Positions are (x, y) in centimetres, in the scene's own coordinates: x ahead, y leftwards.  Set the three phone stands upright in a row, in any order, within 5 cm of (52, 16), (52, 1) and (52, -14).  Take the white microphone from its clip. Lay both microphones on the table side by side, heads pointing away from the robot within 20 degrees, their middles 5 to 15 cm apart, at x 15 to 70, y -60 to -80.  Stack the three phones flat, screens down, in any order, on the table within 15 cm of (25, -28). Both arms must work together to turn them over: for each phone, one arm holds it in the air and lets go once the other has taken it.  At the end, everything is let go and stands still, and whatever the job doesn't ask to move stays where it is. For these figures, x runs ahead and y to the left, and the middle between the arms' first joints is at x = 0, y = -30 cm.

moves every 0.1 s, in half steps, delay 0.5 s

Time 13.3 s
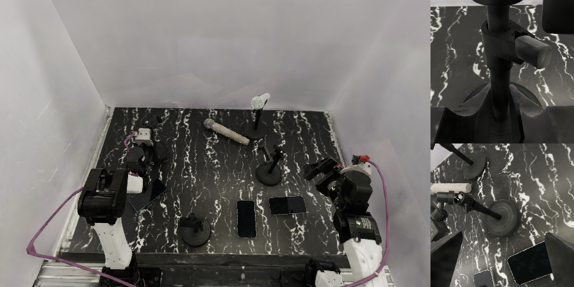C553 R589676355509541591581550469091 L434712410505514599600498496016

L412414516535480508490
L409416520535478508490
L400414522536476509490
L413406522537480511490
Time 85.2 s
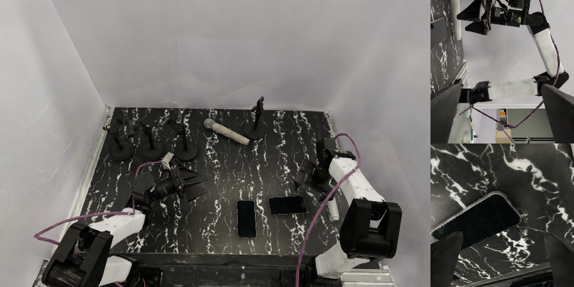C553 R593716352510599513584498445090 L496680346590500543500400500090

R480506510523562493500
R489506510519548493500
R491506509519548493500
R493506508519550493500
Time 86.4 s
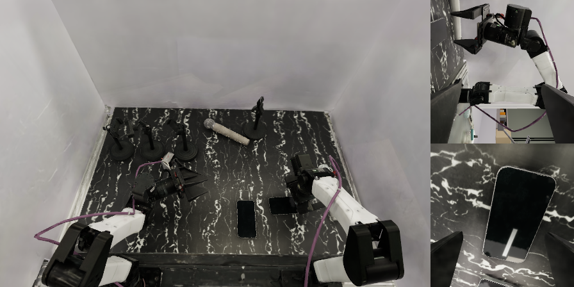C553 R582719349531593521523514404090 L496680346590500543500400500090

R506506495498504492500
R505506496498502492500
R505506496497500495500
R502506495
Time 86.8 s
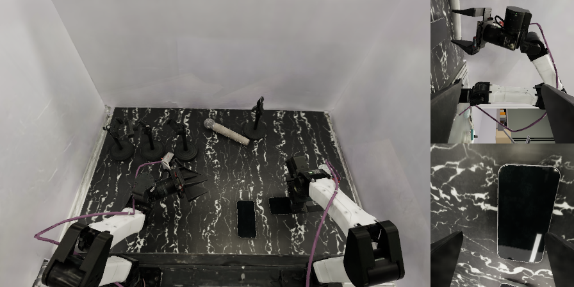C553 R581719350535591522507521403090 L496680346590500543500400500090

R504508494
R502506495
R501506497
R499504498
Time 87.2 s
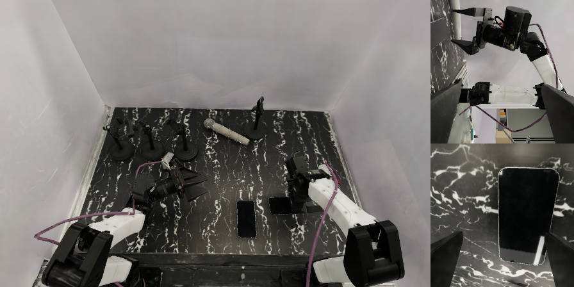C553 R581719350537590523505522403090 L496680346590500543500400500090

hold
hold
hold
hold
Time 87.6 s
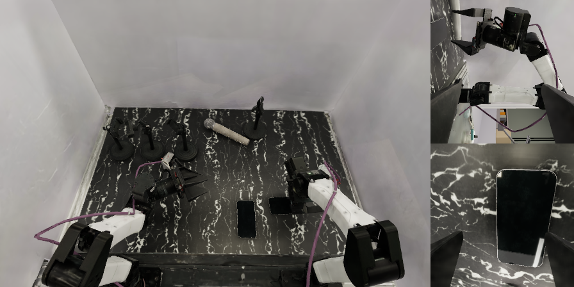C553 R582719350538590522506522403090 L496680346590500543500400500090

R501510497495500498500
R502518495492500497500
R504534489485500496500
R504540489482500495500
R505540487482500495500
R505534488485500496500
R504520494492500497500
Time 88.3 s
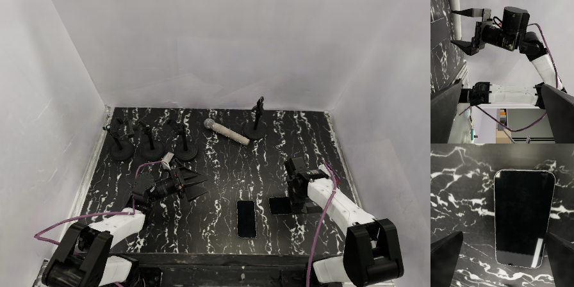C553 R582720349538590520506520402090 L496680346590500543500400500090

R504516494495500498500
R504516494495500498500
R504518494492500497500
R503518496492500497500
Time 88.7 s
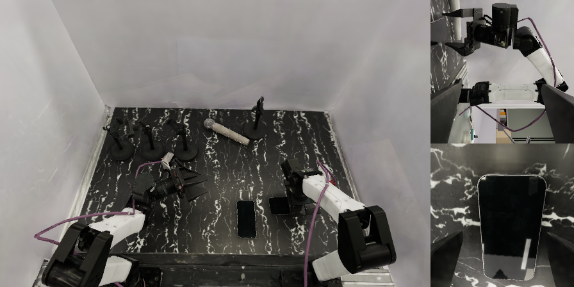C553 R582726347540591511506510401090 L496680346590500543500400500090

R503518496492500497500
R502512499
R502506504
R502504504
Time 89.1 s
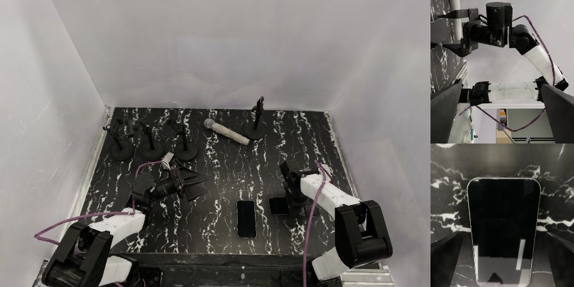C553 R583729346541591507506505400090 L496680346590500543500400500090

R502504504
R502504504
R502504504
R502504504
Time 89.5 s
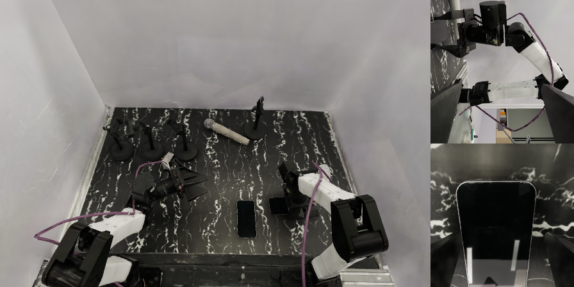C553 R583732344542591503506501400090 L496680346590500543500400500090

R502502504
R502502504
R502502504
R502502504
R502502504
R502502504
R502502504
R501502502499498498460
R501502502499498498460
R500502504502500499460
R499502507503500501460
R499502507503500501460
R500502504502500499460
R499490507505500502490
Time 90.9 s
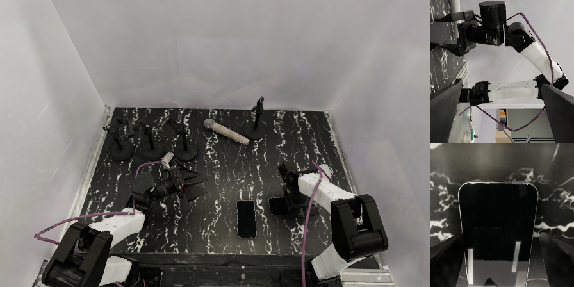C553 R583732344542591502506500400076 L496680346590500543500400500090

R497478512510500502490
R494450521522500505490
R492422529535498508490
R493418530537498508490
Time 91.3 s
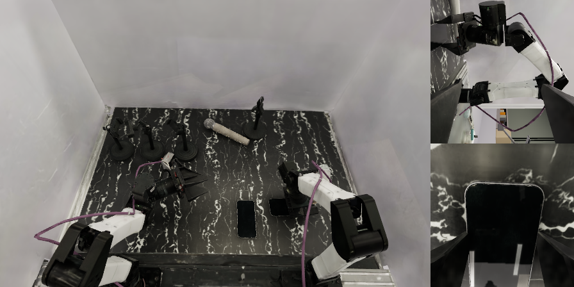C553 R583732344542591502506500400071 L496680346590500543500400500090

R484406530542496513490
R476408527543492515490
R478430519533492513490
R461434521534484519490
R443442525535478525490
R425446528538470533490
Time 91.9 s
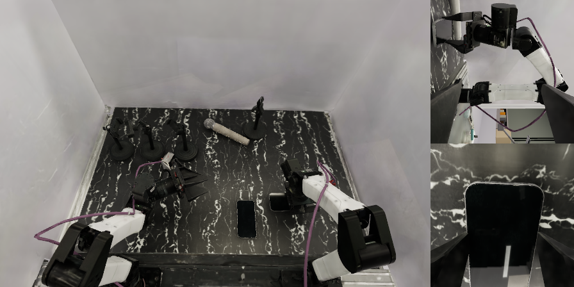C553 R582725348540591514507513401071 L496680346590500543500400500090

R411440532543466537490
R408436536546464540490
R406434539547464542490
R407432538550462543490
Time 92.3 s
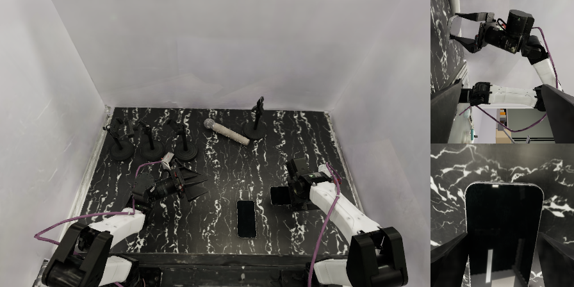C553 R581716350536589528509527404071 L496680346590500543500400500090

R407430541551462542490
R407424541554462543490
R407418541557462544490
R409414542559462544490
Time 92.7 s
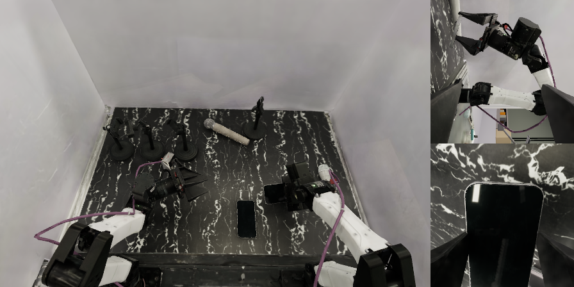C553 R572713352521587544517542411071 L496680346590500543500400500090

R410408539561460544490
R411404537563460543490
R412396534566458544490
R412392529568456543490
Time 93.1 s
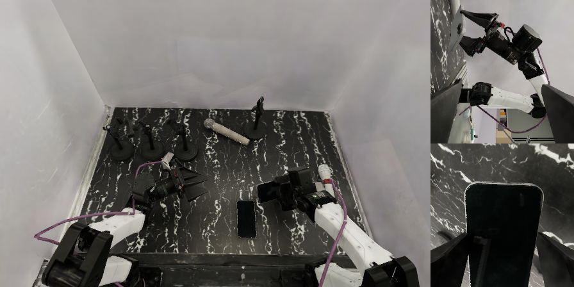C553 R564711355503581559521557420071 L496680346590500543500400500090

R413386527569454542490
R413384522569454542490 L511504508500504500500
R416386519569454542490 L520506515500506500500
R421390512566454539490 L544514530500512500500
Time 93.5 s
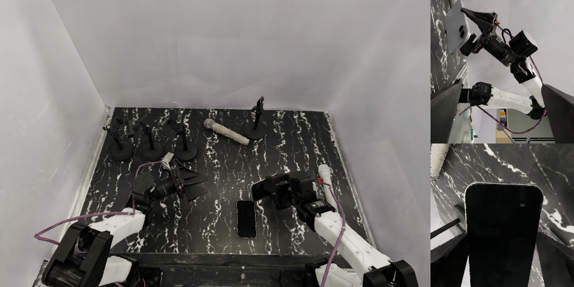C553 R556710357485570570521572433071 L496680346590500543500400500090

R426386507565456537490 L563512547504516498500
R435384503563460534490 L569502546510518497500
R439384498560462533490 L568498545512520497500
R446390493557464530490 L563494538513520494500
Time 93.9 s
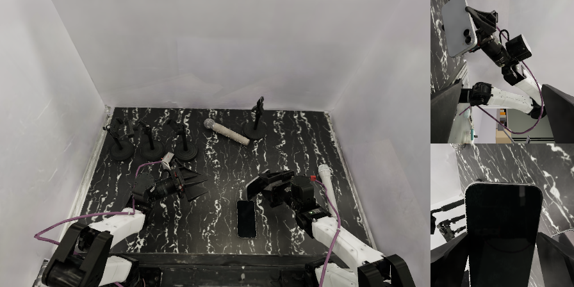C553 R548706360466553578518585451071 L496681346590500543500400501090

R451394491552466528490 L560494536513520494500
R456400488548468526490 L553498527511518495500
R463404487544472523490 L542494517509516496500
R468410484539474521490 L535490512509514496500
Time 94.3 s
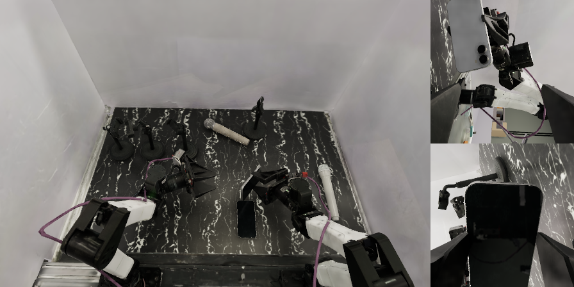C553 R541704362451536579514593466071 L504687353593504537502400506090

R472416483536476520490 L532490511509514496500
R473418482534478519490 L529492510507512497500
R473424482533480517490 L529496508507512497500
R475426481530480516490 L525494506507510497500
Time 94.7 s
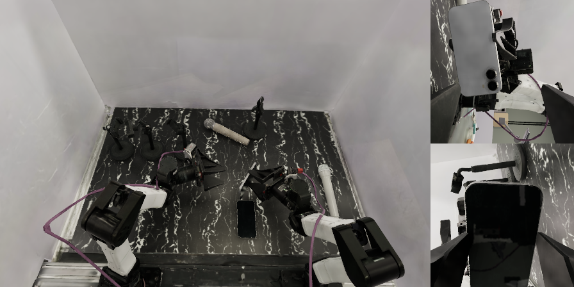C553 R536701363442523578510597478071 L511689359595503531502400505090

R478428482530480516490 L525496506505510497500
R477430480529480515490 L526496507505510497500
R477432480527480514490 L522494505505510497500
R480432481526482512490 L517494503505508497500
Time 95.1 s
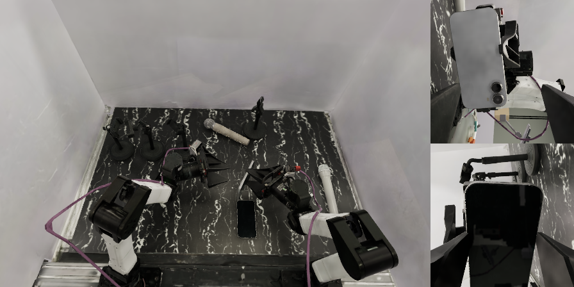C553 R534699363438516577507599485071 L515689361596502527501400503090

R481432480526484512490 L513496498505508497500
R482434482524484513490 L513494498505508497500
R483436484523486511490 L511494499505506497500
R482438482521486512490 L511492499505506497500
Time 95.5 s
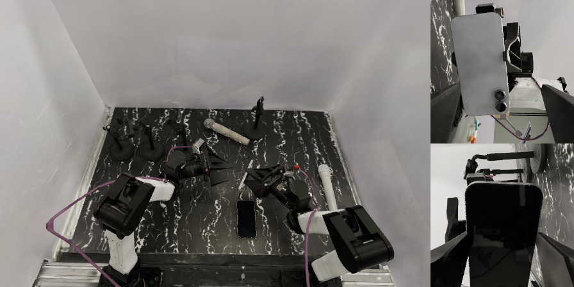C553 R533698363436512576505599488071 L517690363597502525501400503090

R486442485520486510490 L510492497505504497500
R489448487520490508490 L505494497
R494458492516494506490 L504496498
R497468499512498503490
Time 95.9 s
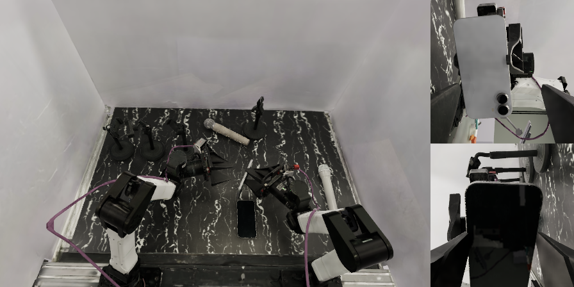C553 R533697363435510575504599490071 L518690363597501524501400503090

R499480503507500501490
R500494504
R501500506
R501502506
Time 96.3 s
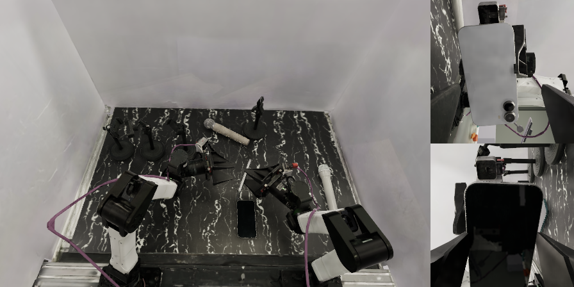C553 R531693361431505572501600495071 L519689362598500522500400501090

R501502506
R502504504
R502506504
R501508502
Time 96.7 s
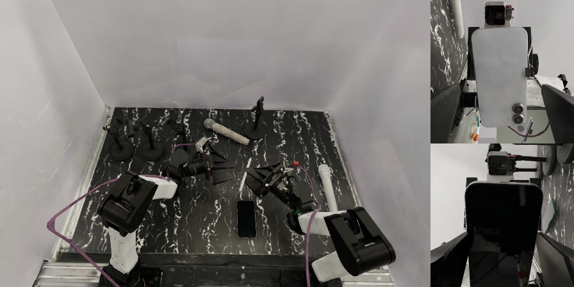C553 R531689360430500571500600500071 L519689362598500522500400500090

R501508502
R501506502
R500506500
hold
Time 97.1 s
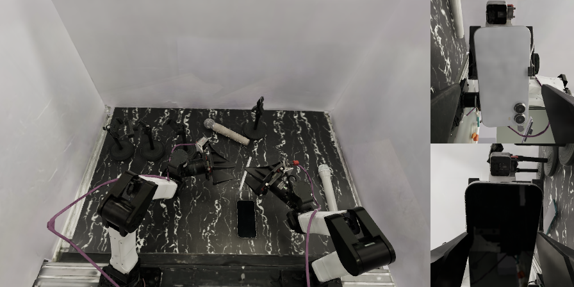C553 R530688361430499571499600500071 L519689362598500522500400500090

hold
hold
L505502493498502501500
L513502485
L525502470496506502500
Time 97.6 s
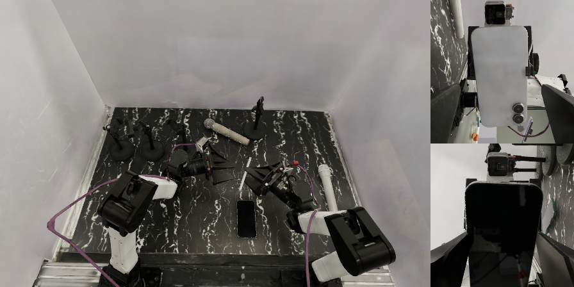C553 R530689361430501571500600499071 L519689362598500522500400500090

L531502463496506500500
L530502461496506500500
L524502466496504500500
L512502479
L506502481496500500500
L503500483
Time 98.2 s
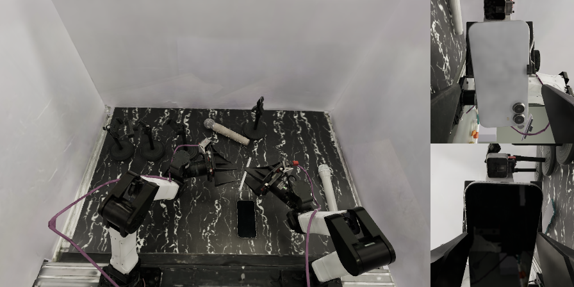C553 R530689361430501571500600499071 L522689360598500519500400500090

L505502482496500500500
L506502479496502500500
L505500478
L505500478496502500500
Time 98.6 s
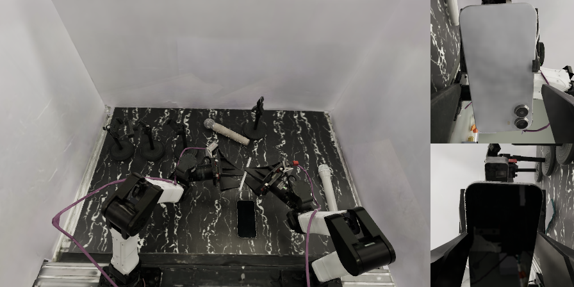C553 R530689361430501571500600499071 L527689355599500515500400500090

L501502484
L498500487
L494500492
L493500495
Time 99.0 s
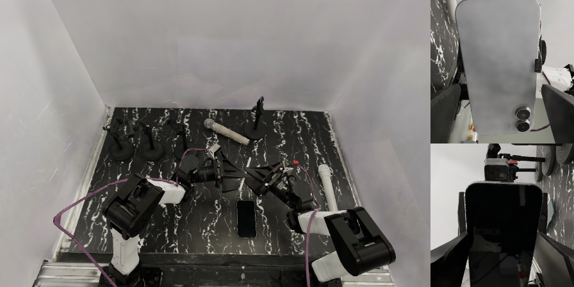C553 R530689361429501571500600499071 L528689353599500513500400500090

L492502493
L493500495
L493500495
L496494495
